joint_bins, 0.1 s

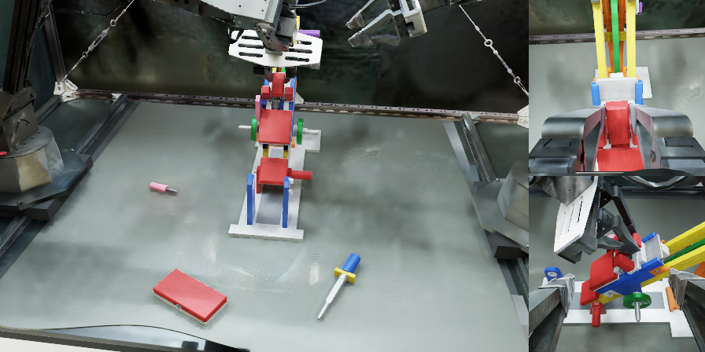R joints -35 -35 42 60 37 -72, 101 -129 312, -1 92 -39, 100 2 3, 66. L joints -4 24 -16 47 88 -97, 124 -1 217, 71 0 -70, -3 -100 -3, 21. Camera -745 -87 587, 82 11 -56, 13 -99 0

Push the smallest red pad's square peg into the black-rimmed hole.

128 128 128 128 128 128 253 129 128 129 128 127 128 0
